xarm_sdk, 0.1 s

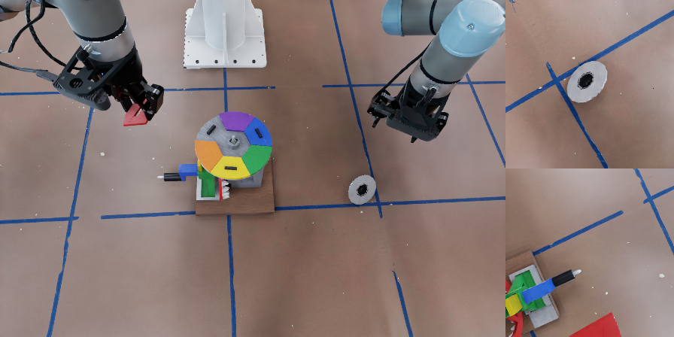R 462 -182 256, 0 0 -100, -45 -89 0, 47. L 492 376 178, -1 4 -100, -52 -85 -3, 88. Camera 863 -5 804, -43 7 -90, 7 100 4
right.set_servo_cartesian([461.6, -182.2, 256.0, 180.0, -0.2, -26.5])
right.set_gripper_position(459)
left.set_servo_cartesian([491.8, 376.1, 178.4, -178.3, 2.0, -31.4])
left.set_gripper_position(849)

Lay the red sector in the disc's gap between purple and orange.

right.set_servo_cartesian([472.3, -146.5, 252.6, 179.9, -0.2, -29.7])
right.set_gripper_position(80)
left.set_servo_cartesian([491.9, 375.9, 178.5, -178.3, 2.0, -31.3])
left.set_gripper_position(848)
